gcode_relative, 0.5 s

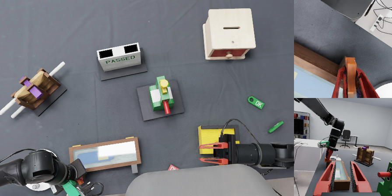R 197 -94 210, 12 98 14, 98 -14 11, 27. L 165 293 67, -22 -12 -97, -48 87 0, 10. Camera 211 64 921, 22 -3 -98, -12 -99 0

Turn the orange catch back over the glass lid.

T2 G91 G1 X-0.6 Y0.6 Z0.2 A0.0 B-0.1 C-18.3 S6.0
